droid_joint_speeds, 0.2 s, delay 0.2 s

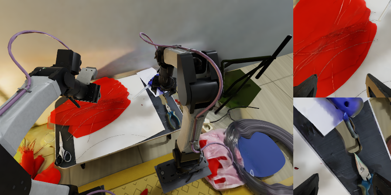R joints -8 105 75 -59 0 19, 330 -256 78, 2 0 -100, -46 -89 -1, 63. L joints -22 86 73 -49 5 6, 337 62 185, 40 -25 -88, -49 -87 3, 57. Camera -110 -15 693, 57 -20 -80, -33 -94 1

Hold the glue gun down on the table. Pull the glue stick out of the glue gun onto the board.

[0.06, 0.22, 0.29, -0.07, 0.04, 0.33, 0.30, -0.13, 0.24, 0.08, 0.17, 0.02, 0.09, 0.48]
